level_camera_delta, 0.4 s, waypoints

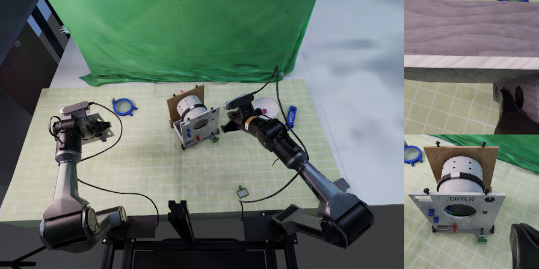R 103 663 451, -37 63 69, 88 -2 48, 0. L -382 728 426, -12 87 48, 95 -3 31, 16. Camera 934, 0 87 49, 100 0 0

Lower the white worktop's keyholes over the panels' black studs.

R500500500500500500500 L505488508505497495484
